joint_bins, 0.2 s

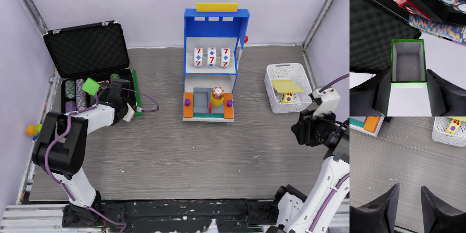R joints -38 44 58 -63 -41 -37, 197 -336 250, 79 21 -57, 26 -97 0, 30. L joints -16 100 51 2 -38 116, 432 316 118, 68 45 -58, -72 55 -42, 48. Camera -168 15 970, 49 1 -87, -1 -100 -2

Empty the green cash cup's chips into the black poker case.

128 128 128 128 128 128 87 127 128 128 128 128 128 119
